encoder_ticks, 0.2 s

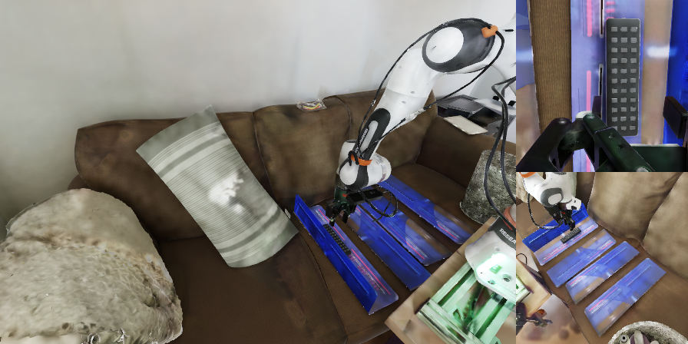R joints -3 53 8 -127 3 171 6, 415 68 134, -19 11 -98, 12 99 9, 62. Camera 2 738 883, 68 -44 -59, -51 -86 5
2013,2657,2137,605,2077,3990,2114,62

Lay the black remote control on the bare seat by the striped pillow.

2008,2664,2141,613,2079,3989,2113,62
